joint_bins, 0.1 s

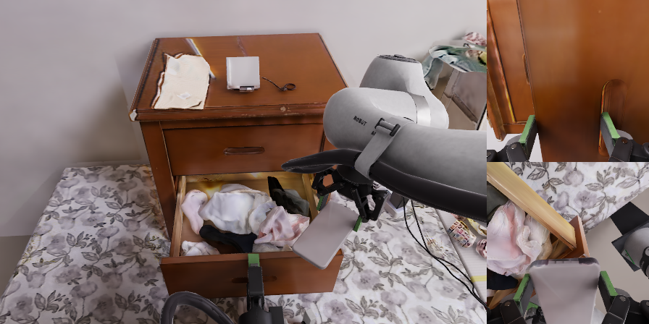R joints 5 -26 6 -137 14 101 47, 348 -183 336, -19 16 -97, -62 -79 0, 76. L joints -3 -88 -109 -166 -1 159 -15, 289 -3 234, 100 6 -1, -1 0 -100, 73. Camera -127 -1 942, 73 3 -68, 2 -100 -1

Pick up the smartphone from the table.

129 128 128 128 128 128 128 106 128 128 128 128 128 128 128 98
